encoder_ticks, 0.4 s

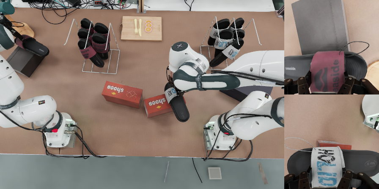R joints 54 -15 2 -148 9 120 117, 169 -212 184, -24 -12 -96, -88 -40 27, 60. L joints 19 36 16 -85 -16 105 -107, 557 836 141, -16 -23 -96, 54 80 -28, 67. Camera -167 -11 1108, 33 0 -95, 1 -100 1
2661,1883,2075,364,2149,3410,3378,60,2261,2463,2232,1079,1867,3243,835,67

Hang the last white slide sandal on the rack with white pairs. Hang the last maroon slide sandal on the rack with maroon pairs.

2660,1872,2074,379,2156,3381,3376,20,2258,2459,2238,1092,1865,3224,833,28
